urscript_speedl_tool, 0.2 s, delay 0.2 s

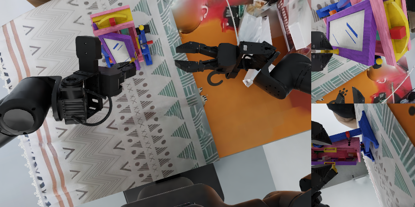R 81 666 150, -99 14 8, -12 -29 -95, 41. L -74 632 111, 33 86 39, 94 -26 -20, 6. Camera 808, 1 100 -1, 100 -1 0

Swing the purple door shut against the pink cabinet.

speedl(in_tool([0.000, 0.000, 0.000, 0.00, 0.00, 0.00]), a=5) # right
rq_move(155) # right
speedl(in_tool([0.032, 0.017, 0.033, 0.40, 0.07, -0.43]), a=5) # left
rq_move(255) # left
